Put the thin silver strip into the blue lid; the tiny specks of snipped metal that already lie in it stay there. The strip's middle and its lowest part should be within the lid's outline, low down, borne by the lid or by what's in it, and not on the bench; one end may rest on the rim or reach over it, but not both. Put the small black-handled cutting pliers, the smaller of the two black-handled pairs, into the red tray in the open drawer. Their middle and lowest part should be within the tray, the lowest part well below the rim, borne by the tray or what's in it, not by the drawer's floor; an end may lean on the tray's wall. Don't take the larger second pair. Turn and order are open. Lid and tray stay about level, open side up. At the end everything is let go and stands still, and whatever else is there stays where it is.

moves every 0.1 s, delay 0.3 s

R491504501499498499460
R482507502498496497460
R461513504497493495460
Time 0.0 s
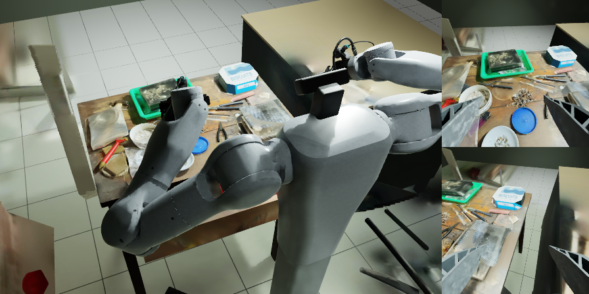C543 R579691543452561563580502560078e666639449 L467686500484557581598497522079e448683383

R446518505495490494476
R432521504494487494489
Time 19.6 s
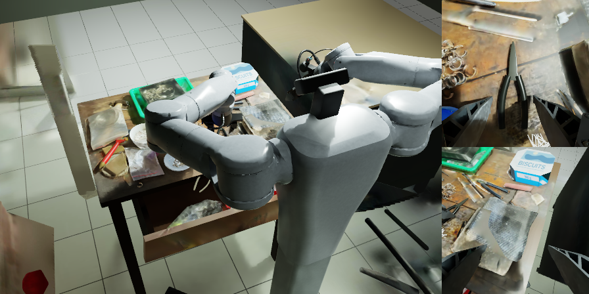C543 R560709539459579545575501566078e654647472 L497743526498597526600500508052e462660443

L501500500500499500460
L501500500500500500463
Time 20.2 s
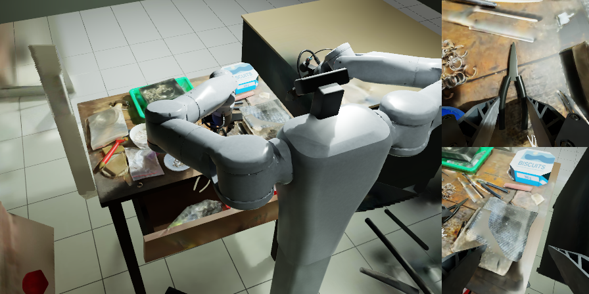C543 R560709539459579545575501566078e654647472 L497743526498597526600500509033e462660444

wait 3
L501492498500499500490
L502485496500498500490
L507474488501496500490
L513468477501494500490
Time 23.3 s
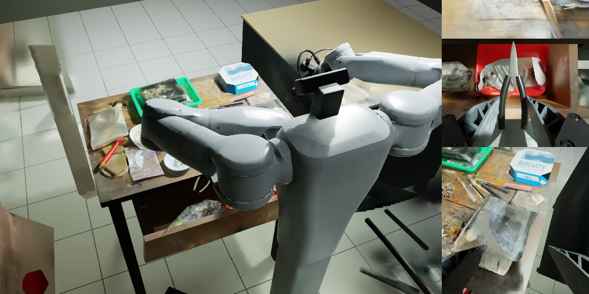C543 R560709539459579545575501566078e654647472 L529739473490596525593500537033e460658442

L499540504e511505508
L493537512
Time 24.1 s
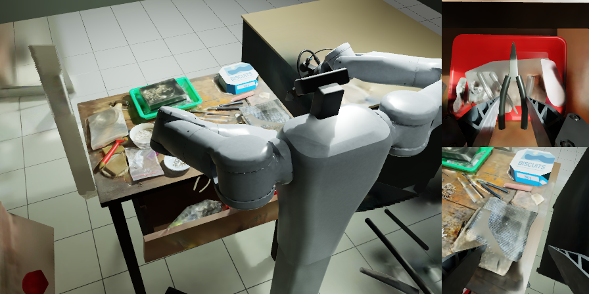C543 R560709539459579545575501566078e654647472 L527766480491596525593499536033e466666445

L500516498
L500511498e502511496
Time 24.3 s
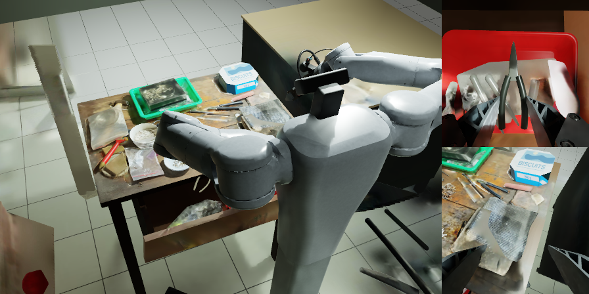C543 R560709539459579545575501566078e654647472 L527772481491596525593500537033e468670445

L501506499e500508496
L501503498
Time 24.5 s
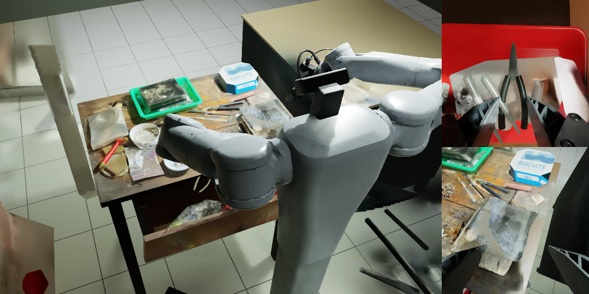C543 R560709539459579545575501566078e654647472 L526776481490596525593500537033e469672444

L499500500
hold
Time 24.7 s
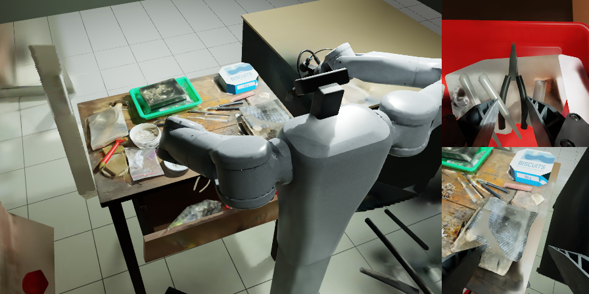C543 R560709539459579545575501566078e654647472 L527778481490596525593500536033e470673444

hold
L499500500500499500517
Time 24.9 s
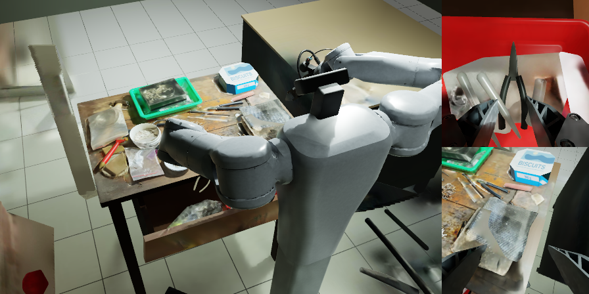C543 R560709539459579545575501566078e654647472 L527778481490596525593500536033e470674444

L499499500500499500517
L500493499500499500514
L501487498
L502473498
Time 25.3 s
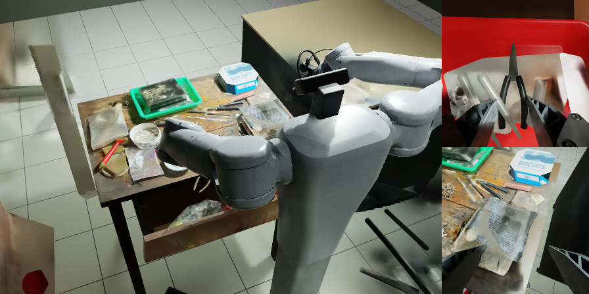C543 R560709539459579545575501566078e654647472 L527778481490596525593500537040e469674443

L502463496
L503448496
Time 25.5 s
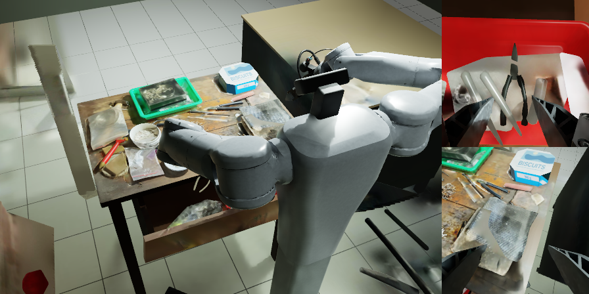C543 R560709539459579545575501566078e654647472 L527777481490596524593500537049e469673443

L504438494
L504438496
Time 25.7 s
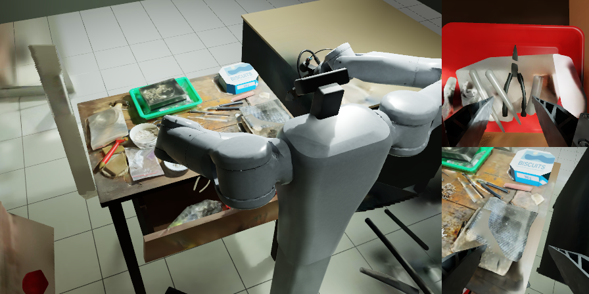C543 R560709539459579545575501566078e654647472 L527771479490597524593501537049e467670444

L504444496
L502461498
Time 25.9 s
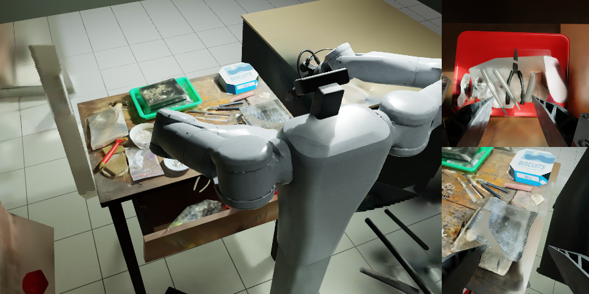C543 R560709539459579545575501566078e654647472 L527760478489597523593501538049e465665444

L502474500
L500488499e500484503
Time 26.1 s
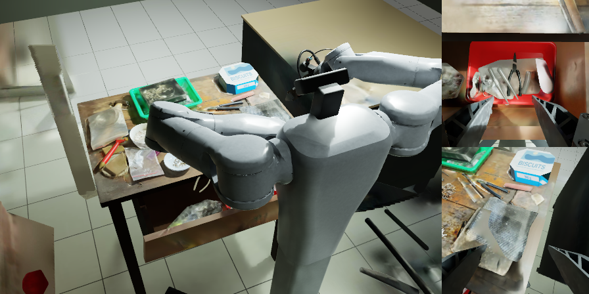C543 R560709539459579545575501566078e654647472 L528748476490597524593501538049e462660444

L501495501e501487503
hold
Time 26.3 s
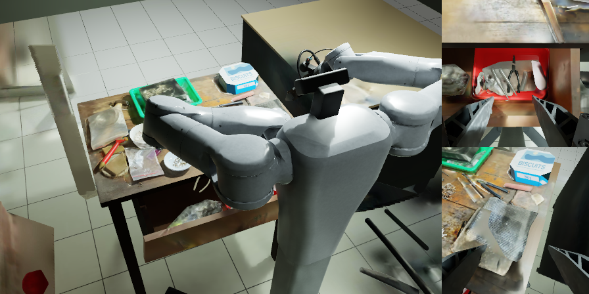C543 R560709539459579545575501566078e654647472 L529741476490596524593500537049e461656444

hold
hold
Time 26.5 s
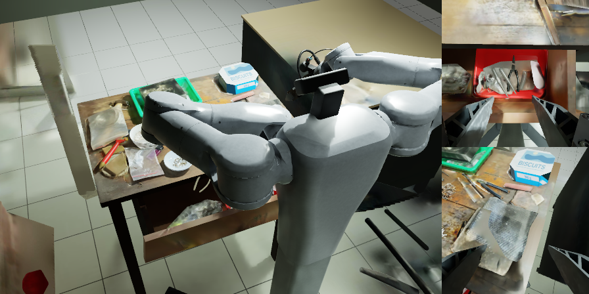C543 R560709539459579545575501566078e654647472 L529739476490596524593500538049e461654444

hold
hold
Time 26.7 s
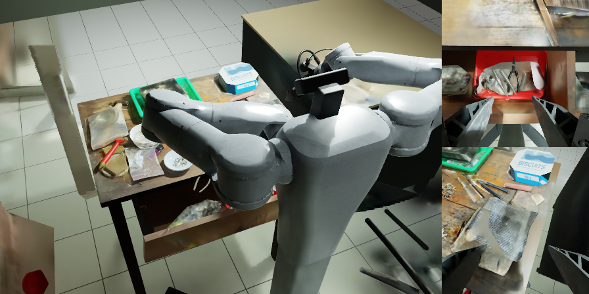C543 R560709539459579545575501566078e654647472 L529738476490596525593500537049e461653445

hold
hold
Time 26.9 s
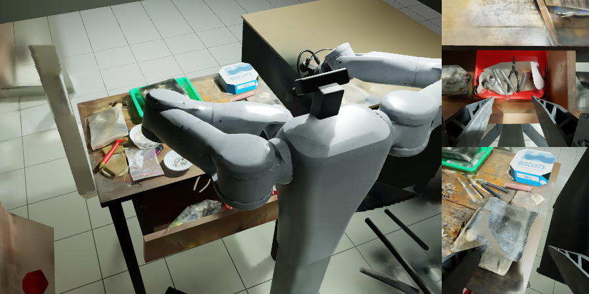C543 R560709539459579545575501566078e654647472 L529738476490596525593500537049e461653445

hold
hold
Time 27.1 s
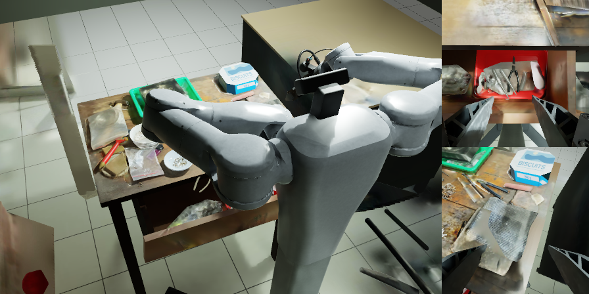C543 R560709539459579545575501566078e654647472 L529738476490596525593500537049e461653445

hold
hold
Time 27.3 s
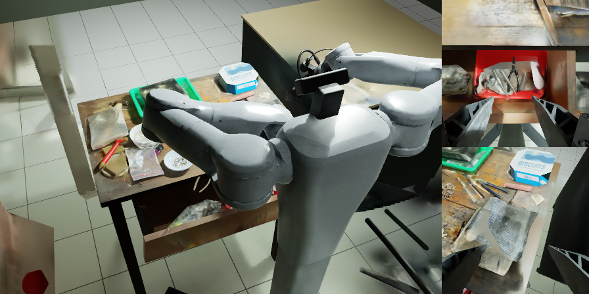C543 R560709539459579545575501566078e654647472 L529738476490596525593500537049e461653445

hold
hold
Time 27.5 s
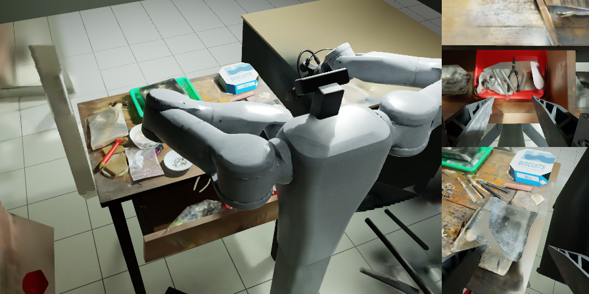C543 R560709539459579545575501566078e654647472 L529738476490596525593500537049e461653445

hold
hold
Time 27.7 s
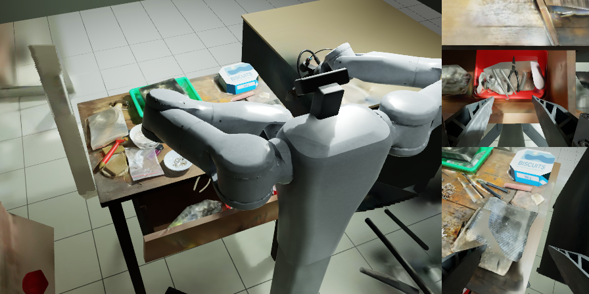C543 R560709539459579545575501566078e654647472 L529738476490596525593500537049e461653445

done
